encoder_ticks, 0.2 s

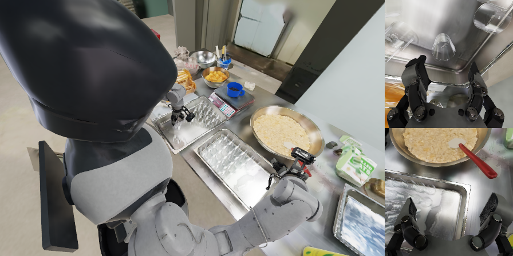R joints -56 -58 98 -103 -50 -12 77, 559 -354 256, 78 20 -59, 26 -97 2, 121. L joints 9 -26 -6 -112 9 -18 -87, 329 287 123, -10 5 -99, -90 -42 7, 74. Camera 81 -256 843, 34 48 -81, 81 -58 0
1413,1384,3158,880,1484,1911,2924,121,2151,1756,1982,773,2146,1841,1054,74

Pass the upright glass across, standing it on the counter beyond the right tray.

1413,1384,3158,880,1484,1911,2924,121,2169,1731,1997,812,2175,1832,1081,73
